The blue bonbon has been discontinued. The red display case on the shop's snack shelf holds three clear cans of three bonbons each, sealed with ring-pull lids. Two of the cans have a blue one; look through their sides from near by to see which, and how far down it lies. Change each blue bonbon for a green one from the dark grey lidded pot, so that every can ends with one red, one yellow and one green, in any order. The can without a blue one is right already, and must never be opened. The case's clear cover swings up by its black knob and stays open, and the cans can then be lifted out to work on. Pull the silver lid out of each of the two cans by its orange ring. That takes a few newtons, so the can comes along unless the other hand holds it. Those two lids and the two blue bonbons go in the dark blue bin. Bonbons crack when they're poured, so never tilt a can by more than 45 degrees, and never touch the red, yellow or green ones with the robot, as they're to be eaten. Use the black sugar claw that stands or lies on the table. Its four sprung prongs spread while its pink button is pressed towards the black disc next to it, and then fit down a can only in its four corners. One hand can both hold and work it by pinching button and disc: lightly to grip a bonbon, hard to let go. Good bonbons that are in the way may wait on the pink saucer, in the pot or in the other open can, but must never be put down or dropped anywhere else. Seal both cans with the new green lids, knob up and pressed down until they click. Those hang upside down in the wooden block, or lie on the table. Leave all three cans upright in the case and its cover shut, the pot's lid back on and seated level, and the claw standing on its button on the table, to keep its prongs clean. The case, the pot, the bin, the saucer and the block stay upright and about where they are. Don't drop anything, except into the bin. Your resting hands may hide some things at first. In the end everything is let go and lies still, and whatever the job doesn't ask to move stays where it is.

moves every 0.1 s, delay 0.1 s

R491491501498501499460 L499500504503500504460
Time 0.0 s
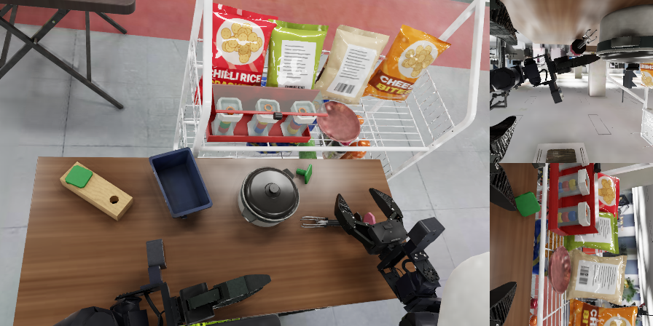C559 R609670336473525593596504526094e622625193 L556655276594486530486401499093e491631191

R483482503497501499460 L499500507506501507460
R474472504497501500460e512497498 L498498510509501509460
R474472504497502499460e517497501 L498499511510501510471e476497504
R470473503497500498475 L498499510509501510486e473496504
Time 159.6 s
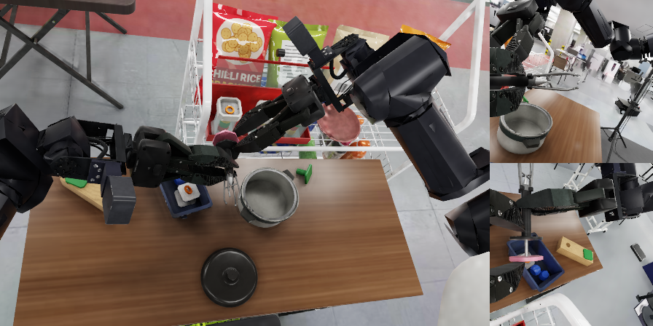C559 R529637333431565469502545589049e620600290 L530634317596525509482588456013e448603243

L501498500
L501498500
L501498500
L501498499
R510491504 L501498499
R521481509 L501498500
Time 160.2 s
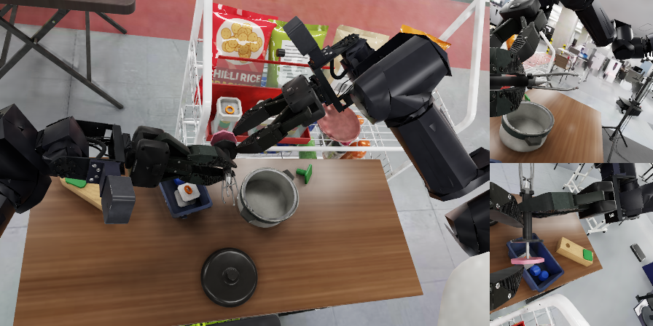C559 R529637332431565469502545589056e620600290 L530634317596525510481587455013e448603243

R524476513 L501498500
R525488510503502500500 L501498500
R528500506505504501500 L501498499
R531513501506505501500e534512482 L496501495496499498490
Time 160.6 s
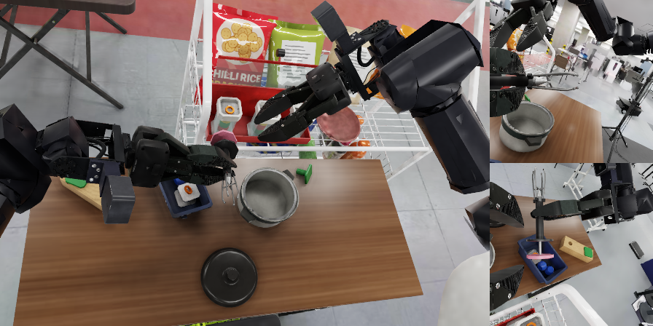C559 R538630336431566471503543590056e626596291 L530634317596525510482588455013e448603243

R530519499506506502500e534516477 L491503491492497497490
R530520498507506502500 L483510485488495497490
R529520498507506502500 L480512481485494496490
R529520498507506501500 L477514479483493496490
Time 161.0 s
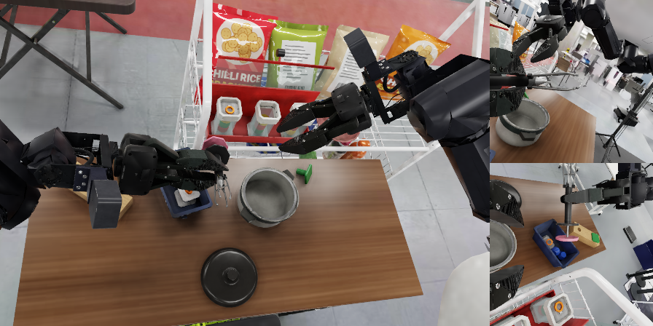C559 R552638337427567485511534593056e641603280 L525634314597522512489582444013e444602238

R529520498506507501500 L477514478483493496490
R529520497506506502500 L477514478483493496490
R529520498507506502500 L477514478483492495490
R530521498507507502500 L477514477483492495490
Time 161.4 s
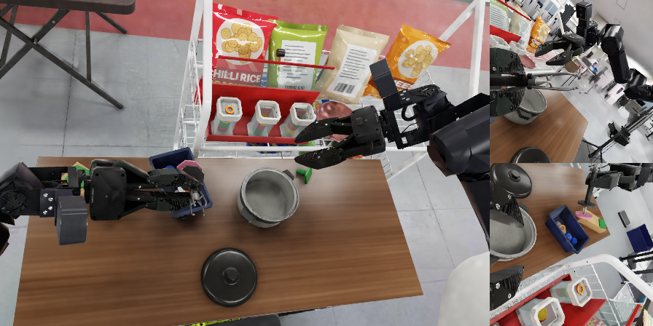C559 R564645337425566499520524595056e650610267 L515639307597519518501568426013e437599228

R530520497506507502500 L477514477483493496490
R531521497506507501500 L477513478483493496490
R531521499506506501500 L477513478483493495490
R531521498506506501500 L477514478483493495490
